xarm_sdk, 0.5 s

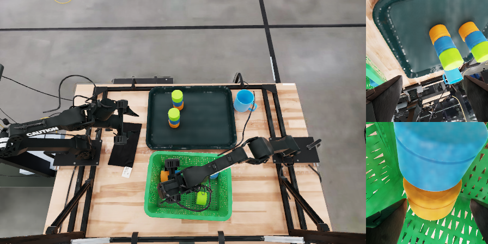R -124 92 50, 26 50 -83, -95 -2 -31, 62. L 81 207 193, 21 -69 -69, 95 -1 31, 61. Camera -301 4 1036, 42 1 -91, -1 -100 -1
right.set_servo_cartesian([-124.2, 92.2, 49.6, -159.1, 27.9, -78.7])
right.set_gripper_position(657)
left.set_servo_cartesian([80.8, 207.0, 192.8, 155.7, 40.9, 72.7])
left.set_gripper_position(651)

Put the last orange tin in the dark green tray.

right.set_servo_cartesian([-132.4, 92.2, 48.6, -159.1, 28.0, -78.9])
right.set_gripper_position(664)
left.set_servo_cartesian([80.8, 206.9, 192.9, 155.8, 40.9, 72.7])
left.set_gripper_position(662)
